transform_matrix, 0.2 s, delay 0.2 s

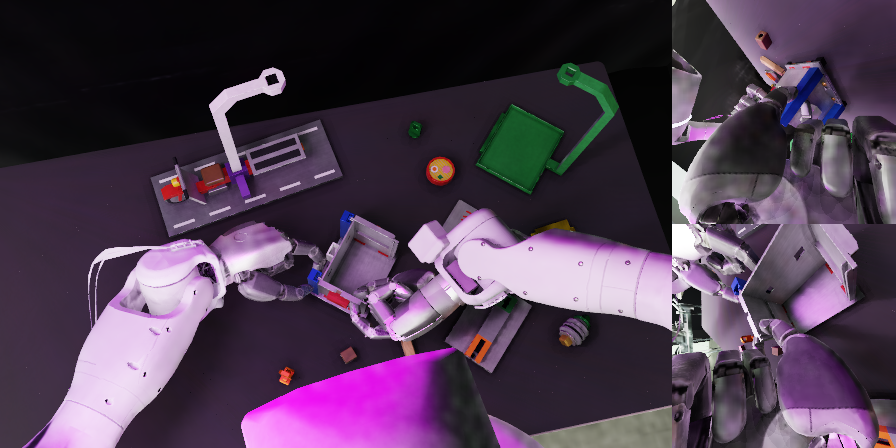R 345 -32 88, 47 77 -43, 82 -57 -11, 0, tips -41 -90 193, -41 -95 192, -28 -77 98, -6 -78 91, 12 -85 82. L 393 22 66, -39 -58 -71, 84 -55 -1, 15, tips -43 85 193, -44 109 194, -26 79 99, -6 81 93, 13 87 83. Camera 172 34 1059, 29 -6 -96, -21 -98 0
right matrix: 0.330 0.817 0.474 0.345 0.303 -0.567 0.766 -0.032 0.894 -0.109 -0.435 0.088; gripper: 0.000; thumb: -0.041 -0.090 0.193; index: -0.041 -0.095 0.192; middle: -0.028 -0.077 0.098; ring: -0.006 -0.078 0.091; little: 0.012 -0.085 0.082
left matrix: 0.382 0.838 -0.390 0.393 0.603 -0.546 -0.582 0.022 -0.701 -0.012 -0.713 0.066; gripper: 0.015; thumb: -0.043 0.085 0.193; index: -0.044 0.109 0.194; middle: -0.026 0.079 0.099; ring: -0.006 0.081 0.093; little: 0.013 0.087 0.083

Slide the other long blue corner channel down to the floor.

right matrix: 0.332 0.816 0.474 0.345 0.305 -0.568 0.764 -0.032 0.893 -0.109 -0.437 0.088; index: -0.042 -0.096 0.192
left matrix: 0.383 0.837 -0.391 0.393 0.602 -0.547 -0.582 0.022 -0.701 -0.012 -0.713 0.061; gripper: 0.000; thumb: -0.044 0.084 0.193
